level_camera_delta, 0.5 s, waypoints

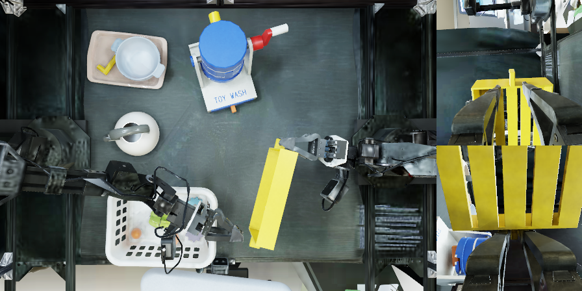R 146 640 13, -100 0 9, 0 -100 0, 8. L 48 640 -183, 87 0 -49, 0 100 0, 26. Camera 870, 1 100 1, 100 -1 0

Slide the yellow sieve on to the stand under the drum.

R500500500500500500492 L535502480501499501501
